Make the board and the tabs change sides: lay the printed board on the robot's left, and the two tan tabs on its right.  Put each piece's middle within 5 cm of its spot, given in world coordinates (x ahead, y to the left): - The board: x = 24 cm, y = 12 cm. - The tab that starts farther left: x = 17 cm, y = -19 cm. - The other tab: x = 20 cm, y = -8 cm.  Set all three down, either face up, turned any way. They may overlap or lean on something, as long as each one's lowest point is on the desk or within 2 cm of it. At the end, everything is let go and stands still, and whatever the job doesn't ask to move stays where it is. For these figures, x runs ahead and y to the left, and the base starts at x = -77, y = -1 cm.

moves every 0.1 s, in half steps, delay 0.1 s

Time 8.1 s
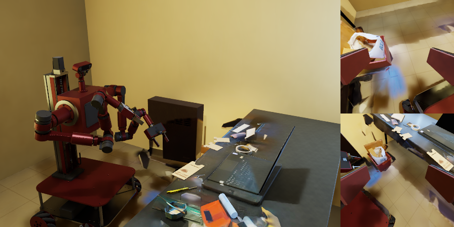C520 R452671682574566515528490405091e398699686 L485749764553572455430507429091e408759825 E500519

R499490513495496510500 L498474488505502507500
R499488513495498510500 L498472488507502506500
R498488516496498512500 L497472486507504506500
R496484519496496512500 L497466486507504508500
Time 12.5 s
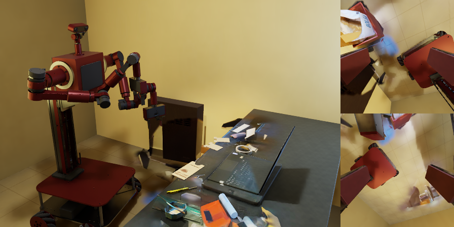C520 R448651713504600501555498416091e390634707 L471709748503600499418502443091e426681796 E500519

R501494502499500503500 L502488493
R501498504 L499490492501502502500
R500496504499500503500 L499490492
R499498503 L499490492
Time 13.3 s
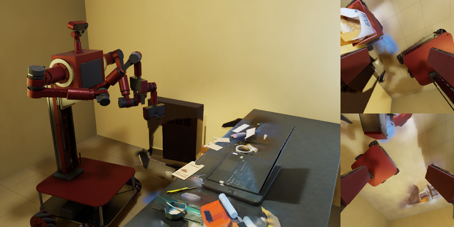C520 R447651715501600500556499417091e390630707 L470707747501600501417501444091e426676795 E500519

L500492494
L500494494
L502494493
L502494493
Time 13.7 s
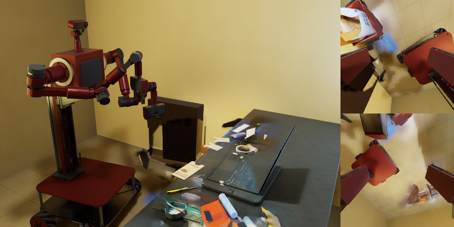C520 R447650715500600499556499417091e390629708 L470707746501600501417501444091e426675795 E500519

L502494493
L502496495
L502496495
L500496496
L500496496
L501496497
L501496497
L500498496
L500498496
L499496496
L499496498
L501498497
R501506491502502499500e502508493 L500498496
R503528469506506498500e501534476 L500496496
R502556444507512497500e500566455 L501496497
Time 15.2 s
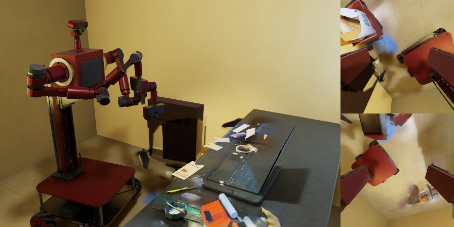C520 R448653712501600501554500416091e389634704 L470707746501600501417501444091e426675794 E500519

R489586423507514497500e489596438 L501496497
R472610412505512496500e471622425
R447626413501506497500e449636417
R419636424497500499500e425640415
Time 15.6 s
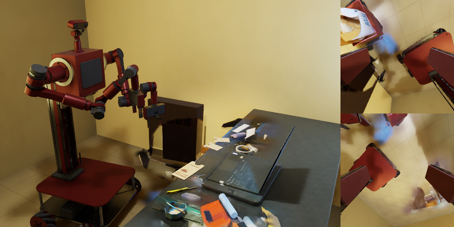C520 R442674695505600505548502412091e382656691 L470706746501600501417501444091e426675794 E500519

R397636439494494502500e403634420
R381626458493486505500e392616430
R379606476494482507500e393594440
R396580486495484508500e412566455
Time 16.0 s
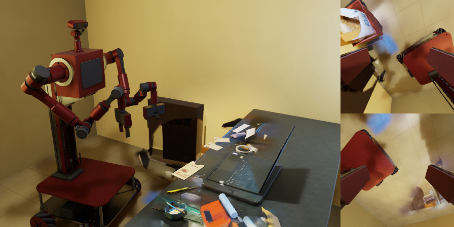C520 R419701686502600501555500417091e365679676 L470706746501600501417501444091e426675794 E500519

R435546493498490505500e445536474
R475516497e477514492
R496502500
hold
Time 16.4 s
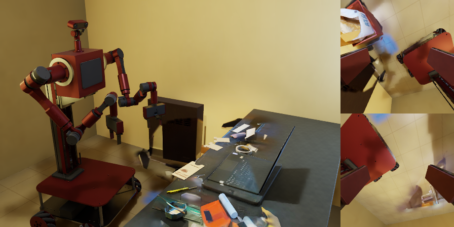C520 R410707685500600500559500419091e355686672 L470706746501600501417501444091e426675794 E500519

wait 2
B504498501
B509495502
B513493503
B516491504
B517491504
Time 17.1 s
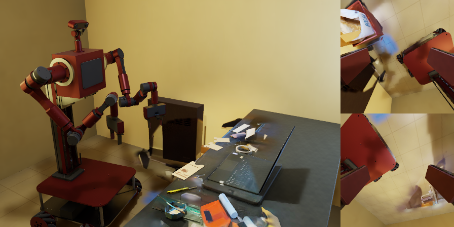C520 R412707683500600500559500419091e357686670 L472706744501600501417501444091e428675793 E500519

B517491504
B517491504
B517491505
B517490505
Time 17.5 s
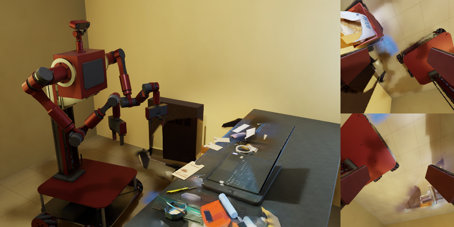C520 R416707680500600500560500420091e361686666 L475706742501600501418501443091e431675790 E500519

B517490505
B518490505
B518491505
B518491504
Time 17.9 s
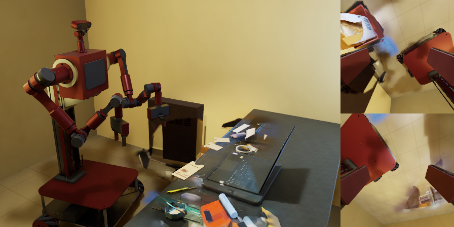C520 R420707677500600500560500420091e365686663 L479706739501600501418501443091e434675787 E500519

B517491504
B517490505
B517490505
B517490505
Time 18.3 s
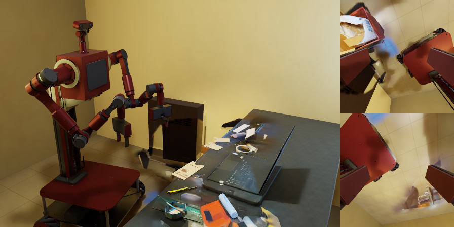C520 R424707674500600500561500421091e370686659 L482706737501600501419501442091e437675784 E500519

B518491505
B518491504
B518491504
B517491505
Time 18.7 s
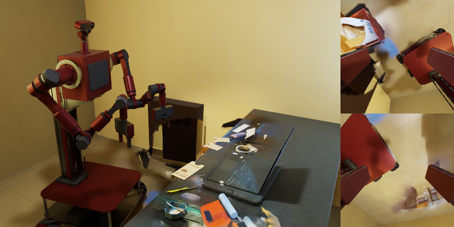C520 R428707671500600500562500421091e374686656 L486706734501600501419501441091e440675781 E500519

B517490505
B517490505
B517490505
B518490504
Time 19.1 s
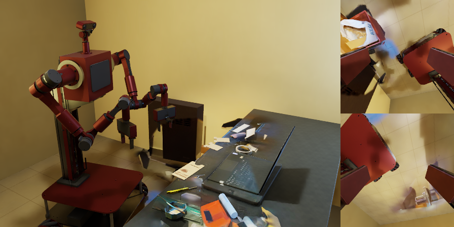C520 R432707668500600500562500422091e378686652 L489706732501600501420501441091e443675778 E500519

B517491504
B517491505
B517491505
B517491505
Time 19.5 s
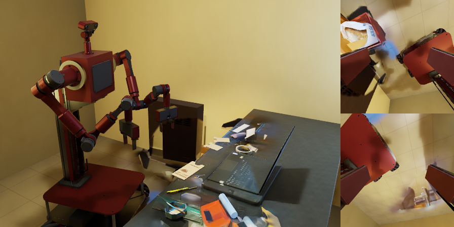C520 R436707665500600500563500422091e382686649 L493706729501600501420501440091e446675775 E500519

B518490505
B518490504
B518490504
B517490504
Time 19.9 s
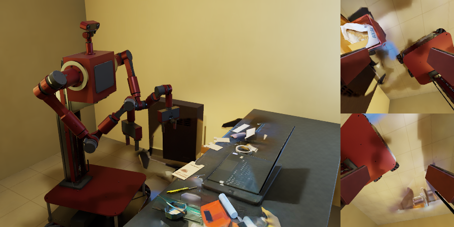C520 R441707662500600500564500423091e387686645 L497706727501600501421501439091e449675772 E500519

B517491505
B517491505
B517491505
B517491505
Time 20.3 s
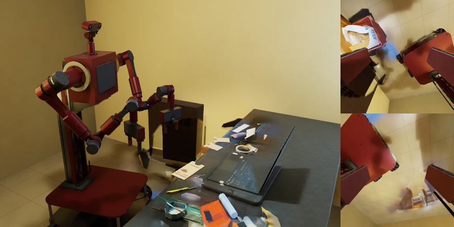C520 R445707659500600500564500424091e391686642 L500706724501600501421501439091e453675769 E500519

B518490504
B518490505
B518490505
B517490505
